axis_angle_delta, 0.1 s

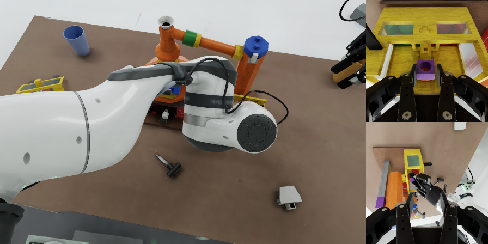R 526 -280 352, -19 50 -84, -98 -6 18, 48. L 540 -96 128, 62 -1 -79, 2 100 0, 38. Camera 140 4 763, 45 8 -89, 19 -98 1

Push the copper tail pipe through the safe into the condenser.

right position: 0.0 0.0 0.0; gripper: 4.8
left position: -0.3 -0.1 0.0; rotation: -0.03 0.00 -1.00 0.2; gripper: 4.5
